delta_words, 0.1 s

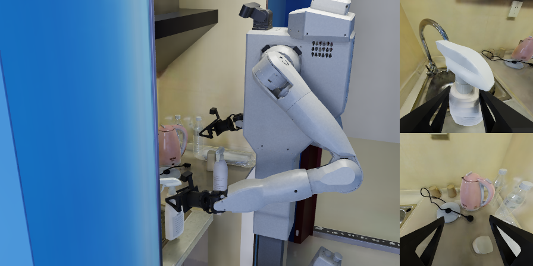R 25 748 2076, -85 38 37, 41 1 91, 89. L -104 783 1432, -81 21 55, 56 0 83, 55. Camera 984, 0 34 94, 100 0 0

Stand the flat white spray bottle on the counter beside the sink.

R right 0 tipaway 0 L left 5 down 4 near 35 ccw 4 tipright 1 close 40
